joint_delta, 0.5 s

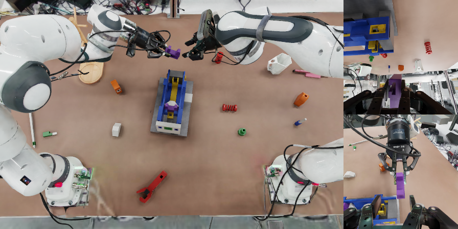R joints 16 4 26 -124 66 156 -92, 478 -43 307, 18 71 -68, 98 -21 4, 55. L joints -39 22 11 -108 -79 120 -55, 506 37 255, -16 -84 -52, 98 -21 4, 22. Camera -86 22 1039, 34 0 -94, -1 -100 0

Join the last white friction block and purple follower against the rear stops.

R518573510550498548476501 L500500500500500500500478
